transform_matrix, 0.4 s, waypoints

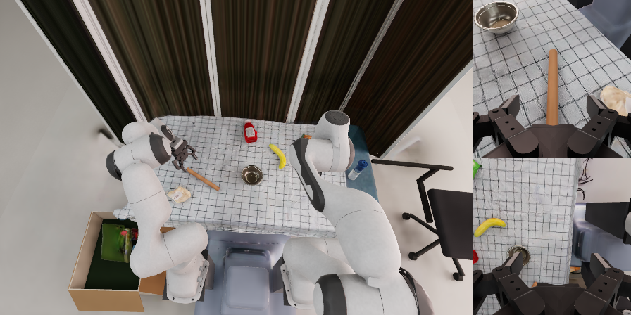R 330 -248 502, -1 1 -100, -100 1 1, 85. L 529 312 131, -34 -56 -76, -85 52 0, 85. Camera -159 13 1440, 49 3 -87, 4 -100 -1
right matrix: -0.008 -1.000 -0.013 0.330 -1.000 0.008 0.009 -0.248 -0.009 0.014 -1.000 0.502; gripper: 0.085
left matrix: -0.396 -0.855 -0.336 0.529 -0.649 0.519 -0.556 0.312 0.650 -0.002 -0.760 0.131; gripper: 0.085

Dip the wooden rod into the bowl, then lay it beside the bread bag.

done
